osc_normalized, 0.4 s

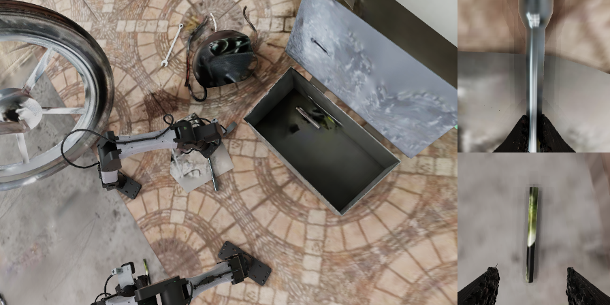R -263 -3 36, 15 25 -96, 75 -65 -5, 51. L 314 20 13, 5 -2 -100, -26 -97 1, 11. Camera 280 -428 1215, 4 30 -95, 49 -84 -24

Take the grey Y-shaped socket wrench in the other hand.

[0.000, 0.000, 0.000, 0.000, 0.000, 0.000, -0.09, -0.010, 0.008, -0.008, 0.011, 0.006, 0.003, 0.10]
